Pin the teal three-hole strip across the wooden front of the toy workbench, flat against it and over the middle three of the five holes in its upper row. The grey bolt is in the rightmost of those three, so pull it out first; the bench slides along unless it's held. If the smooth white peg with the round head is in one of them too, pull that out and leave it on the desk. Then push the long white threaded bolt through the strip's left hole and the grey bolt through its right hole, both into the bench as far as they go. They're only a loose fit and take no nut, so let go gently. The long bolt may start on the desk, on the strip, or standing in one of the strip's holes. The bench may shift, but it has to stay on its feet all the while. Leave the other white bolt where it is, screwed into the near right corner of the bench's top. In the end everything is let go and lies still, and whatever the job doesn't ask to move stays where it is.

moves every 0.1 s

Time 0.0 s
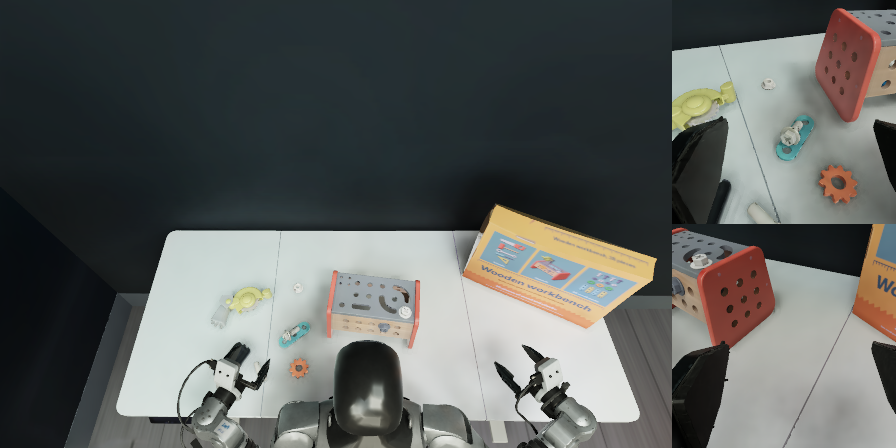C555 R600742324451526583587505549080e584737259 L447746326540524588592494460080e461753261

R493501504501498496460 L506499507501503503460
R485501508503496493460 L513498514501506505460
R468503517505492485469 L527495526504511512473
R456505523507489479487e494504495 L538493534506515517492e486498512
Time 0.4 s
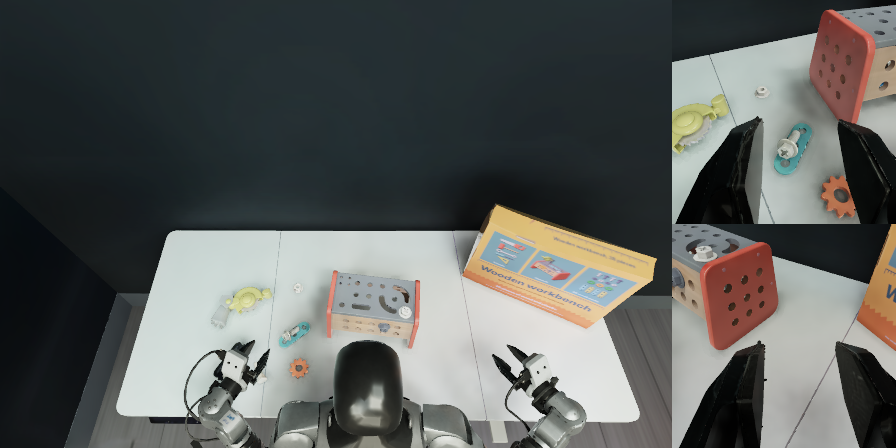C555 R594743328450529582584494554037e582739259 L453745332545525586588503453040e459754264

R444506526508487475500e494504495 L547493535509517521500e488499513
R438506525509485474500 L553493532511518521500
R434506522510484474500 L554494527514516521500
R434509519510484474500 L552495523515515522500
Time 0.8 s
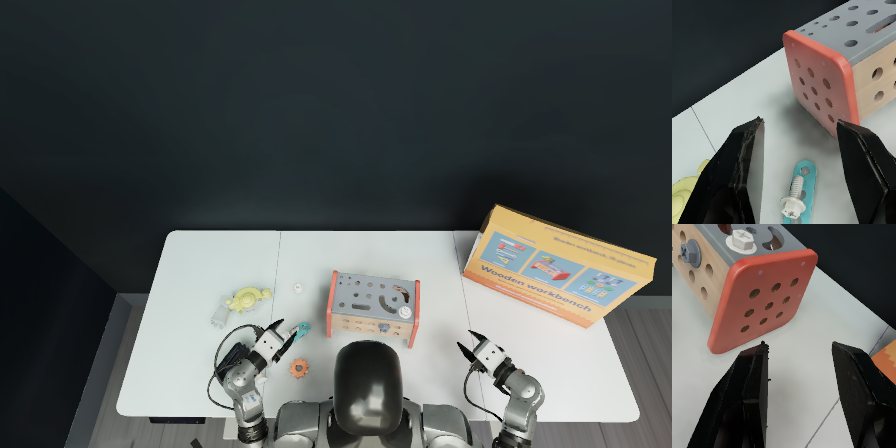C555 R573746337446537576567464565035e581741259 L470743343555526579574530439039e456754269

R436511513511484475500 L551497517517514522500
R439512509512484476500 L551497513519513521500
R445512505514484477500 L550500509520513520500
R450512503515484478500 L550500506521514519500
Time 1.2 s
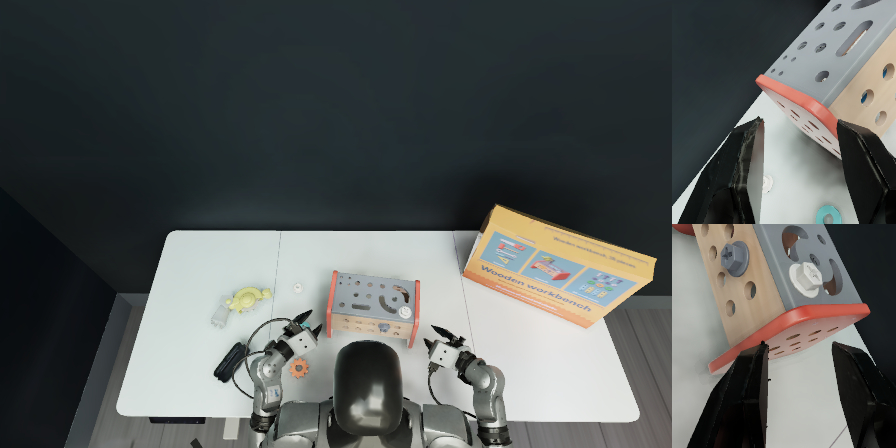C555 R554750340444543571540439568035e580743261 L487743347560523576554559440039e456755272

R456513501517484478500 L548503502522514519500
R460513500518484479500 L545506500522514518500
R465513499518484479500 L543510497522514517500
R468513498518484479500 L541513495522515516500
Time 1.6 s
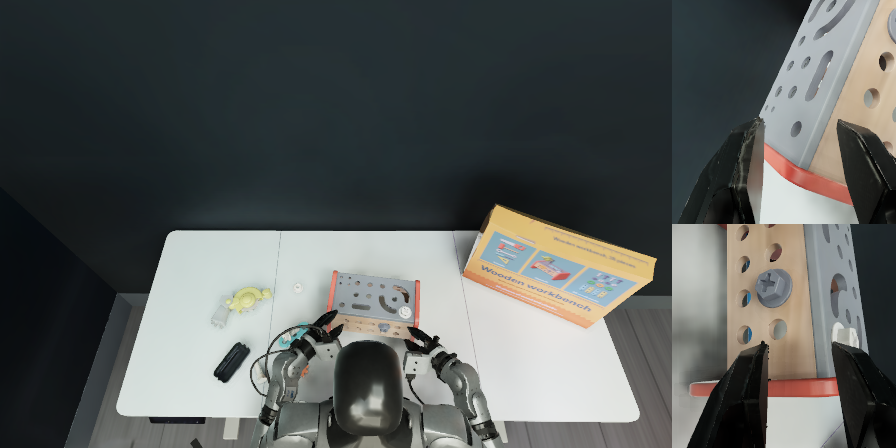C555 R541755341443544570509419558035e580744264 L501746348567518572530582451039e456755273

R473514498519484479500 L539518492523516515500
R474514499519484480500 L536522490523517515500
R476513499519485481500 L531527488521518513500
R477513499519485481500 L527530486520518512500
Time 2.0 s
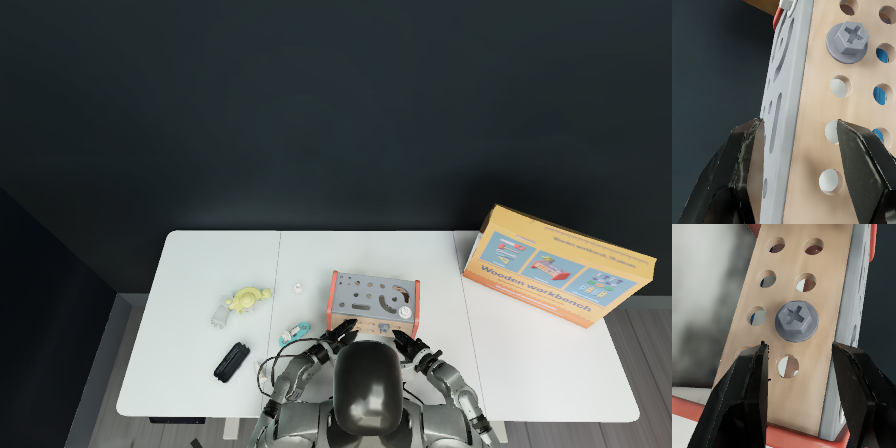C555 R534759341442542569479410538035e580745266 L511755345577513563507596472039e455755275

R482510499515488485500 L519525488515515509500
R486507499511490489500 L514519490510511506500
R491503499506494495500 L508508494506506503500
R494500499503497498500 L505502497503503501500
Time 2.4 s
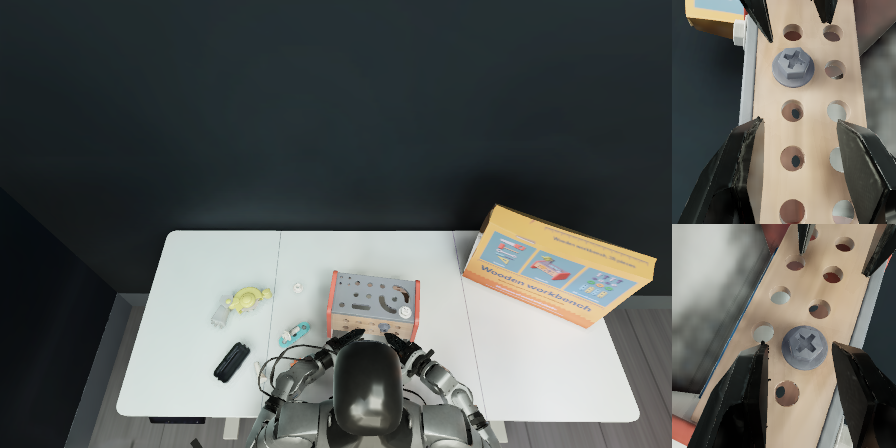C555 R531762341440542568464410524035e580746268 L515762343582513555497598482039e454755277

R495499499 L503497499
R495498499 L502496500
R495497499 L502496500
R495497499 L502496500
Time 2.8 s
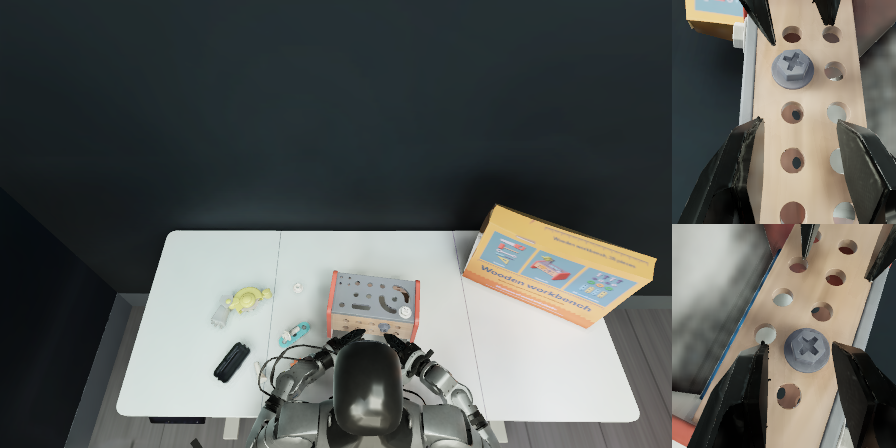C555 R530762341440543568463410524035e580746268 L515761343583512555497598482039e454755277

R496497499 L502497499
R497497500 L501498499
R498498500 L501498500
L501498500
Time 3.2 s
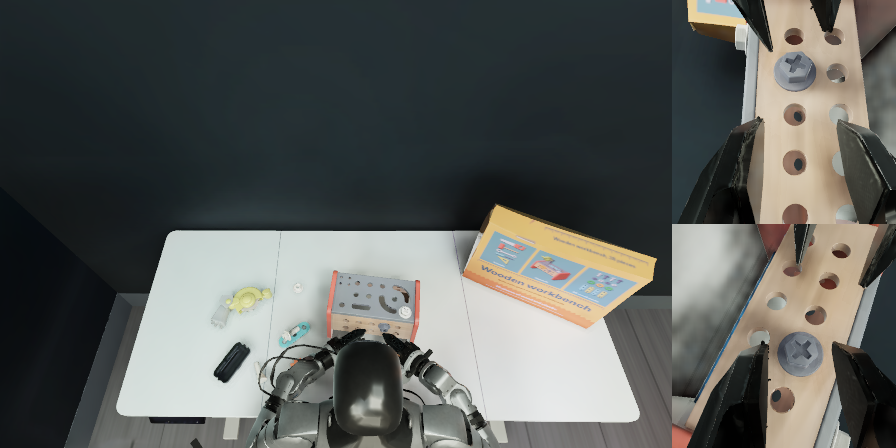C555 R529762341439541568464410523035e579746268 L516761343583512555497598483039e454755278

hold
hold
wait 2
R499501504499500497500 L501501505
R498502509499499493500 L502502509
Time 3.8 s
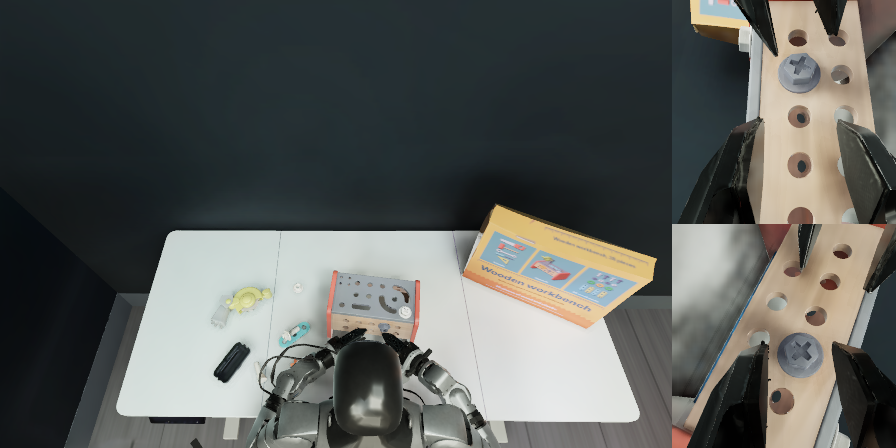C555 R529761342440543567462410523035e579747270 L516760343583511554497599484039e455755279

R498502515499499491500 L502505516
R499505517498499490500 L503507518
R501507514497500493500 L502506515
R502506509498501496500 L501505509
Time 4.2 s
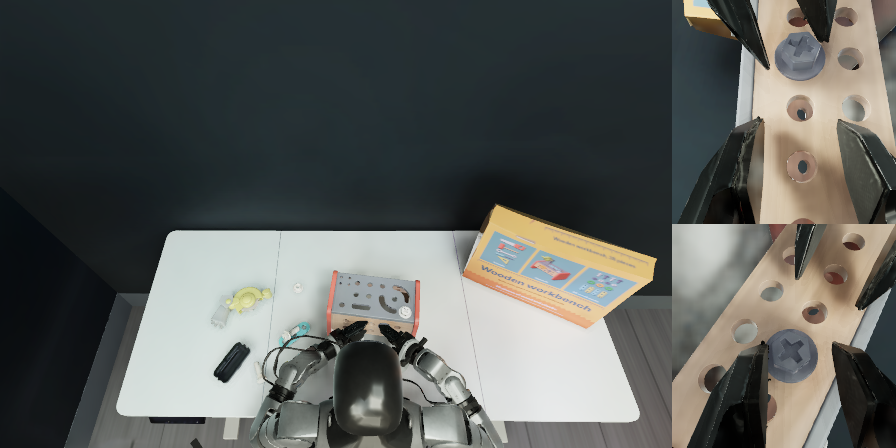C555 R528762347443549566453415523035e579748277 L517762349583512554497599484039e456756284

R502505504 L500502504
R502502503 L500500502
R502501502
R502501502
R502501502
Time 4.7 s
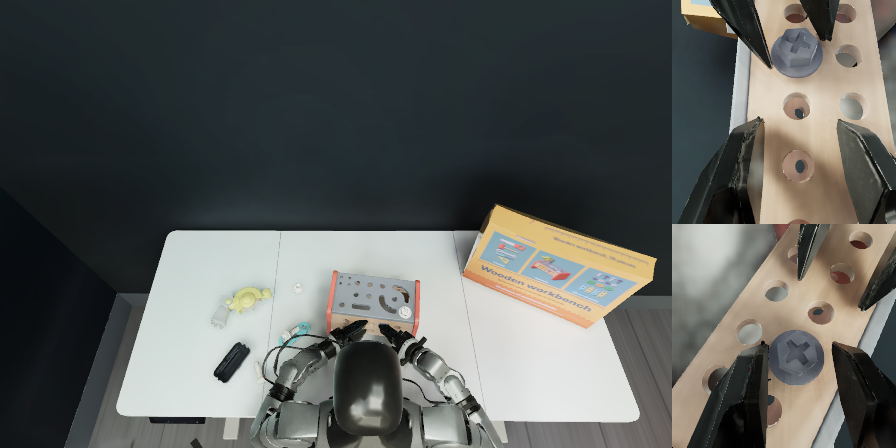C555 R528763347444550566453415524035e579748277 L517762349583512554497598483039e456756284

R502501502
R501500502
hold
hold
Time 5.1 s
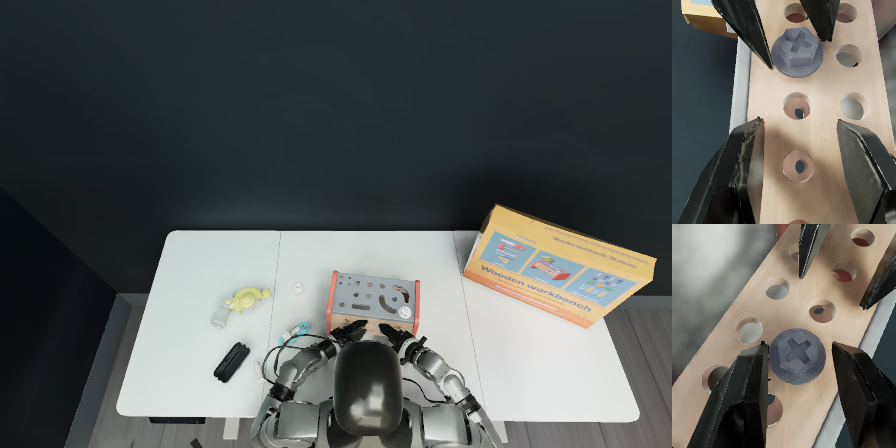C555 R528763348444550566453415524035e579748278 L517762349583512554497598483039e456756284

hold
hold
R501500500500500500466
R500500500500500500466
R500500500500500500480
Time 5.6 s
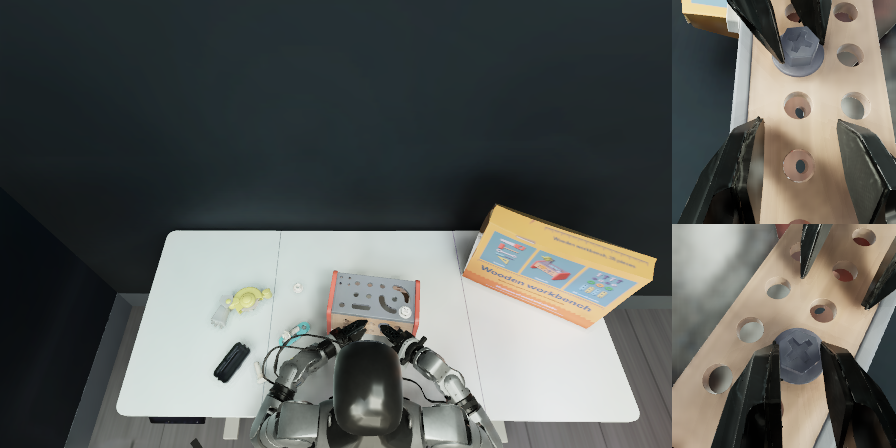C555 R528763348444550566453415524022e579748277 L517762349583512554497599483039e456756284

R500500500500500500480
R500500500500500500480
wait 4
R500500499
R500499497
R499498492
R498497486
R497496481
R495495477 L499501502
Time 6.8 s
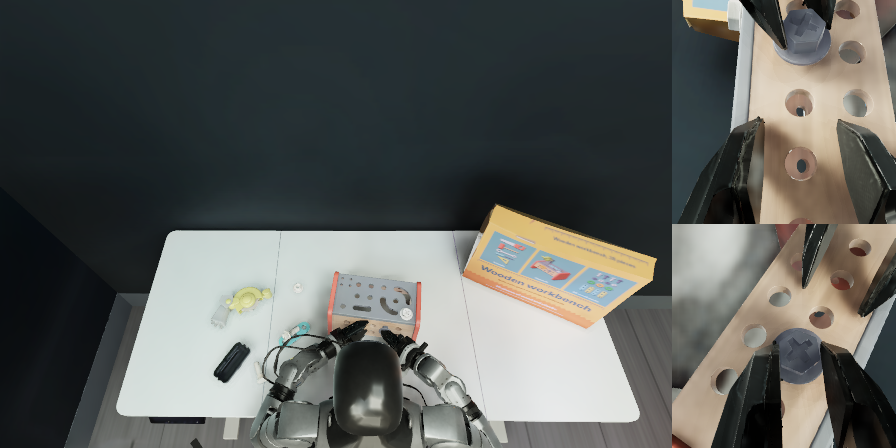C555 R528762343445551566453416525022e579748273 L518762349584511553497599483039e456756284

R497495482501499501490
R499495488
R508496492502500507490
R515497492502501511490
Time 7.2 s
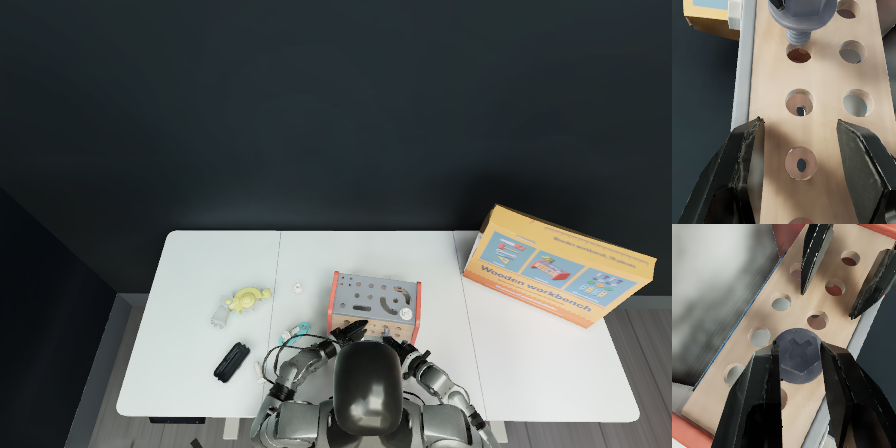C555 R530761339444547568456414524022e580745267 L517762349584511554498599483039e456756284

R523498491502502515490
R526496491502502518490
R523496493502502516490
R517496495502501513490
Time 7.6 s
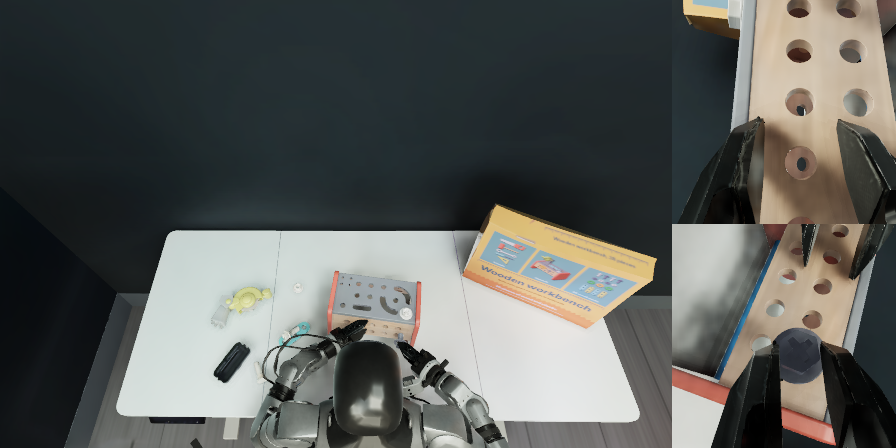C555 R539761336438535570472407522022e583739260 L517762349583511554498599483039e456756284

R509497497501501508490
R504499498500500504490
R500499498
hold
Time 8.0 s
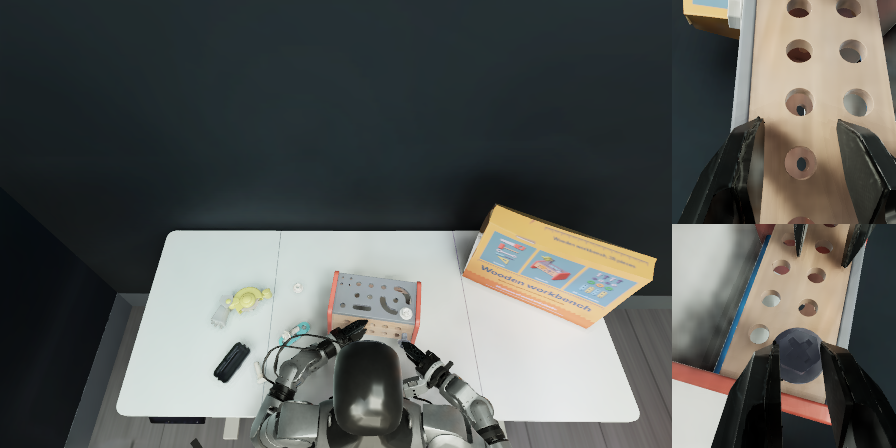C555 R541761336438532571476405521022e583738259 L517762349583511554498599483039e456756284

hold
hold
hold
hold
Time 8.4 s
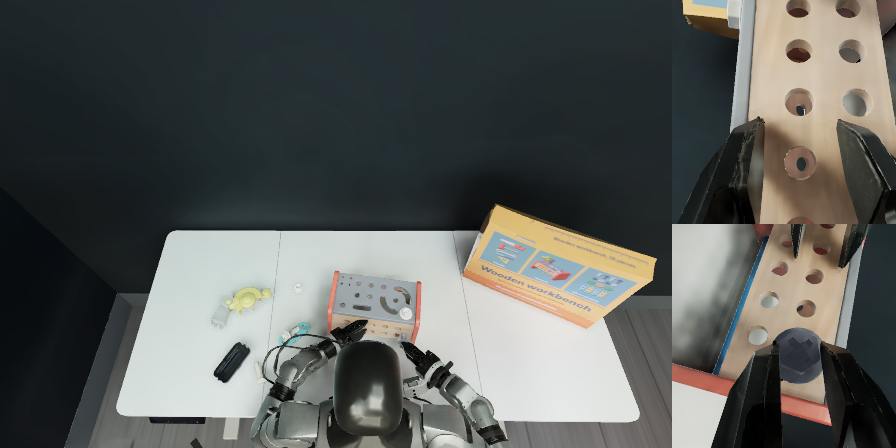C555 R540760336437531571477405521022e583738259 L517762349583511554498599483039e456756284

hold
hold
L500499495500501500500
L499499491
L495502485502507502500
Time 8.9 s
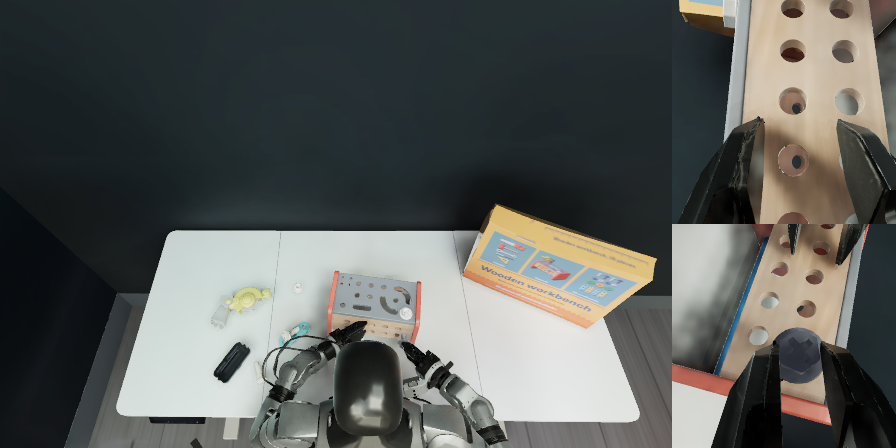C555 R540760336437531571477405521022e583738259 L517763348583513554497598482039e455755284

L491504481505513504500
L486511480507519507500
L484515482509523508500
L480518484509524510500
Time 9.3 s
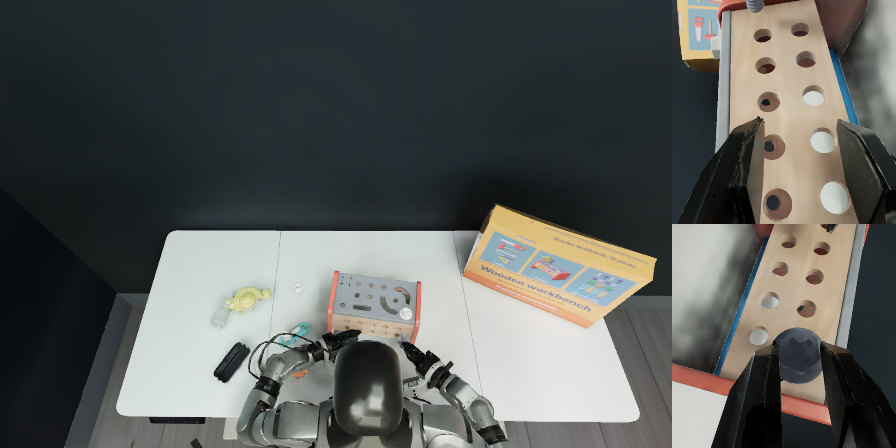C555 R540760336437531571477405521022e583738259 L511767343592516537484599495039e449750288

L478519483507525511500
L474517485507523511500
L472515487506521512500
L469513490507519513500
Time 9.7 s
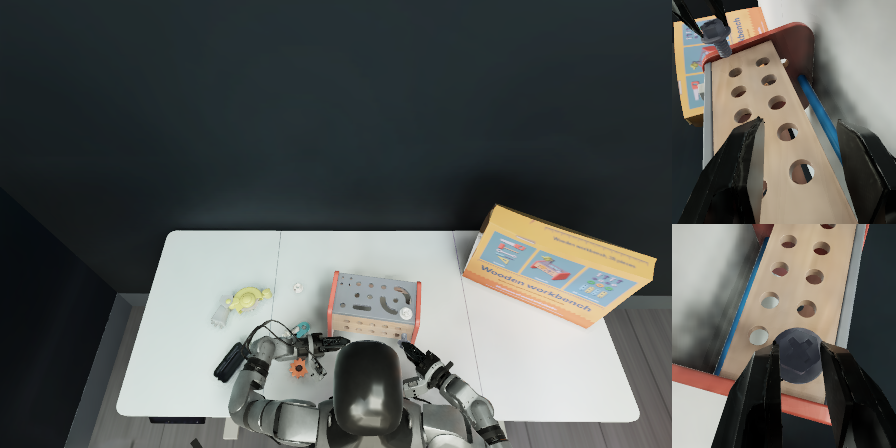C555 R540760336437531571477405521022e583738259 L503772340595527513472595513039e445743297

L467510493507517515500
L461506498508516517500
L456502502509515518500
L452500506510512519500
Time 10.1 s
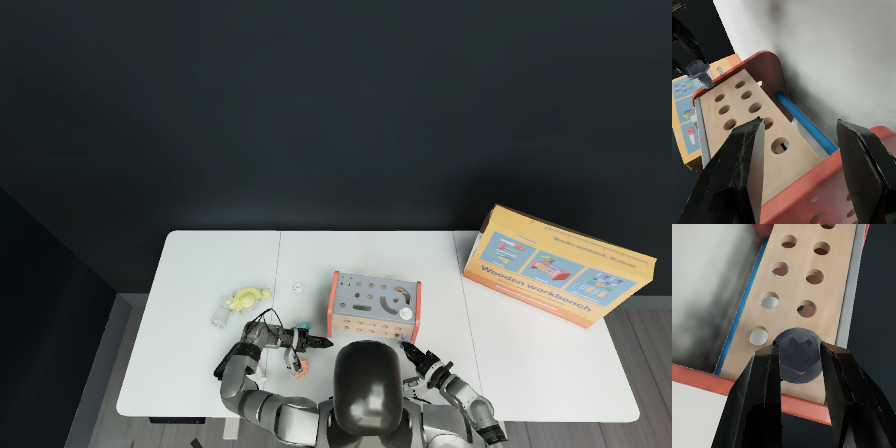C555 R540760336437531571477405521022e583738259 L490773340589545499458585531039e441734303

L451498509510510519500
L454496511509506517500e492464508
L458497511507504516500
L462500508505502513500
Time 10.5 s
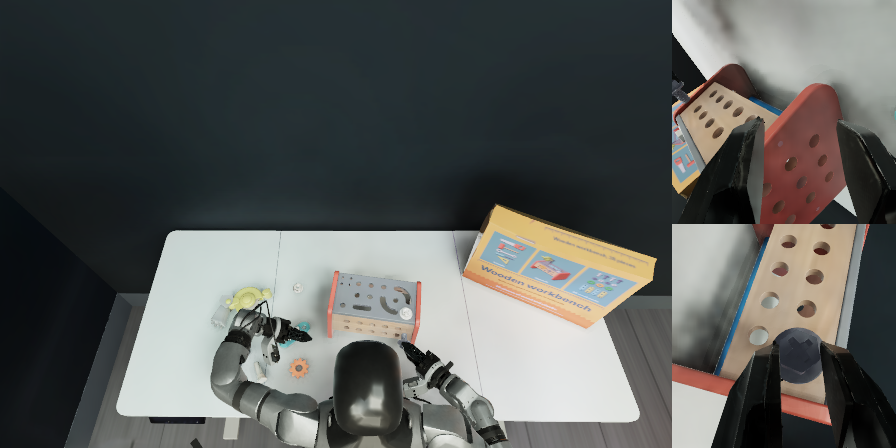C555 R540760336437531571477405521021e583738259 L476771345578562497446570546039e439723306

L464501509506502512500
L463505509505501513500
L463508509505501513500
L463516506504502514500
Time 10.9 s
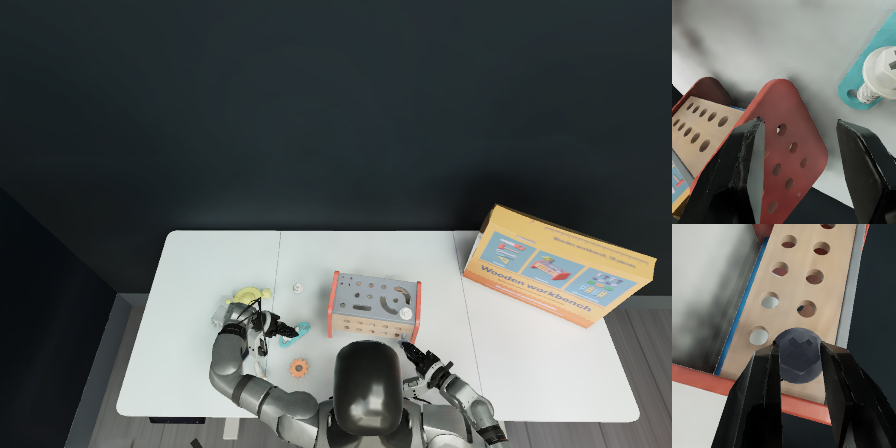C555 R540760336437531571477405521021e583738259 L465772348568573499439558555039e440717309

L463522504504503514500
L470522502503503511500
L477519501502503509500
L484510501501501505500
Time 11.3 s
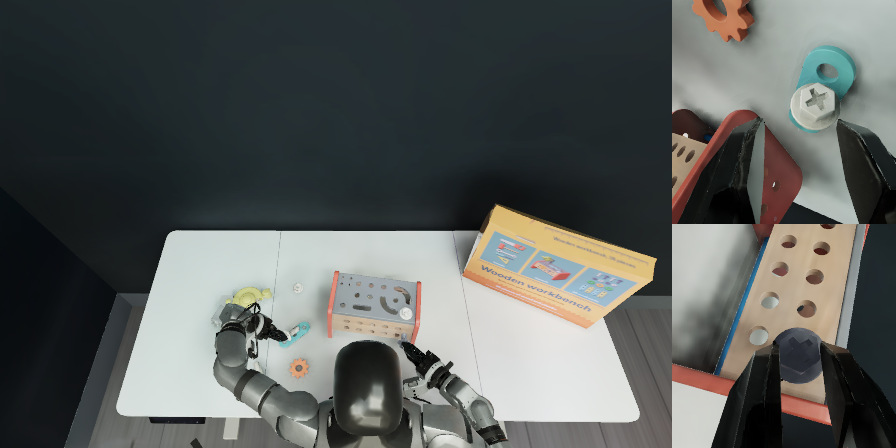C555 R540760336437531571477405521021e583738259 L457780348559580497437549560039e441717311

L490503502501499503500
L493498503
L494497503
L494497503
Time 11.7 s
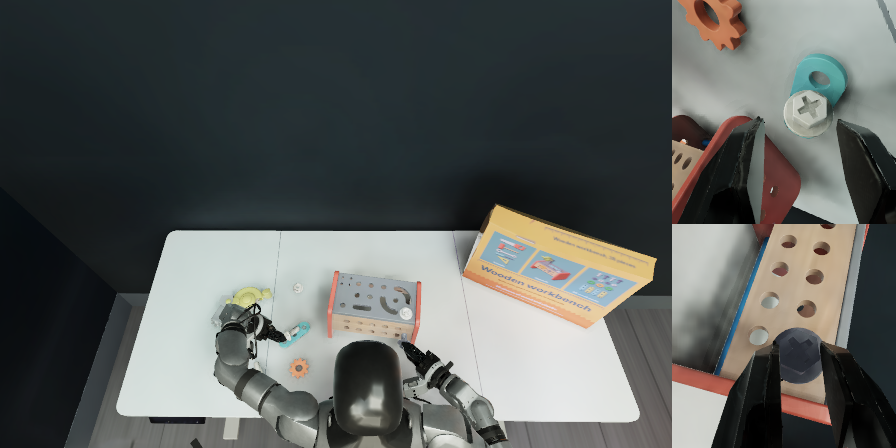C555 R540760336437531571477405521021e583738259 L457781348559581497437548561039e442718312

L494497503
L495497502
L497498501
L498499501
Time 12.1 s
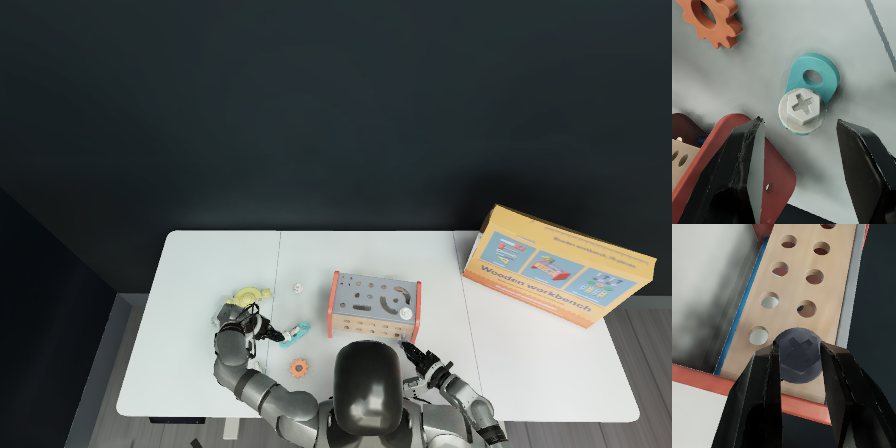C555 R540760336437531571477405521021e583738259 L456780349558582498435547560039e441717312

hold
hold
hold
hold
L502502501500500501500
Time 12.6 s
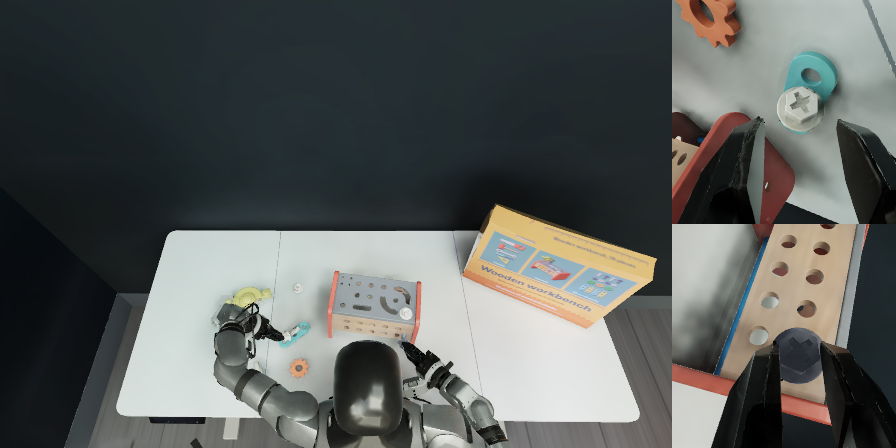C555 R540760336437531571477405521021e583738259 L455780349558582499435547560039e441717312

L503505501
L507510501501500503500
L510513502501500504500
L510513500
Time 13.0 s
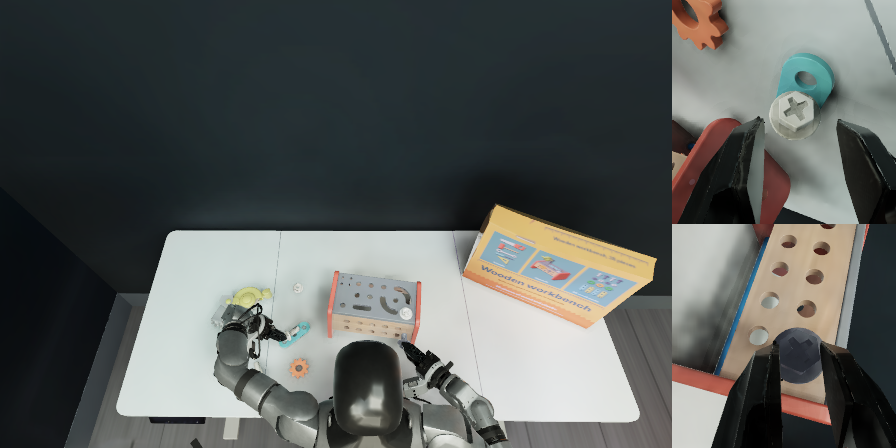C555 R540760336437531571477405521021e583738259 L457783350554584501432543560039e442718312

L508511500
L506508500e504496506
L505505500e504494507
L500505497
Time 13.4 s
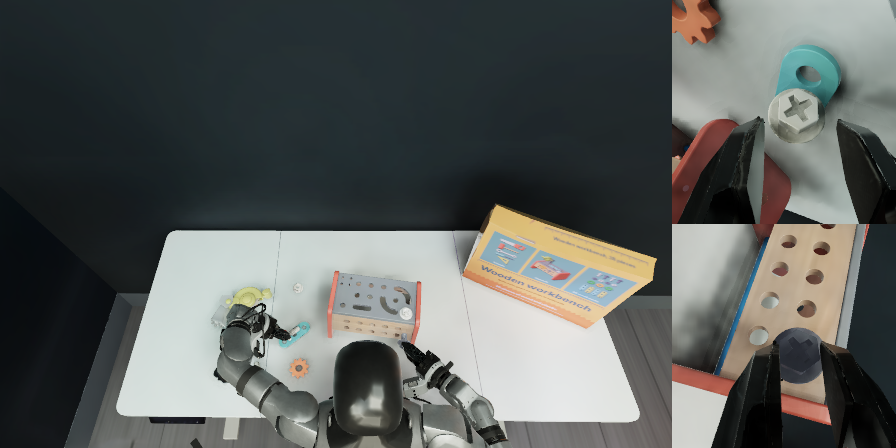C555 R540760336437531571477405521021e583738259 L459785351554584501432543560039e443717314

L499506494
L501503498
L501502498
L501502499
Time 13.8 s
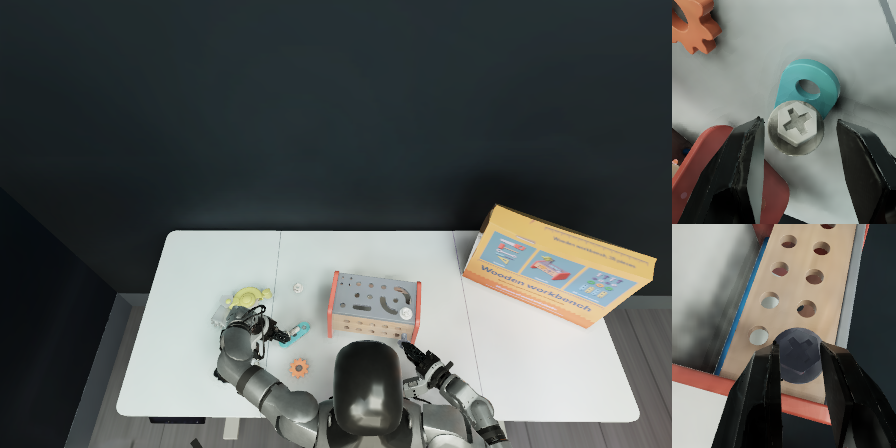C555 R540760336437531571477405521021e583738259 L459786350554584501432543559039e443717314

hold
hold
hold
hold
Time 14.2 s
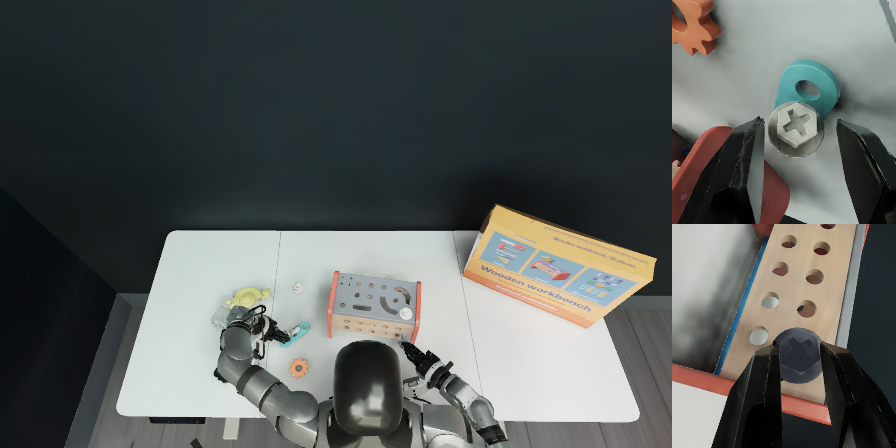C555 R540760336437531571477405521021e583738259 L459786350554584500432543560039e443717314

L501500499501500500461
L501501498501500501461
L501500498500500500477
L500500499500500500481
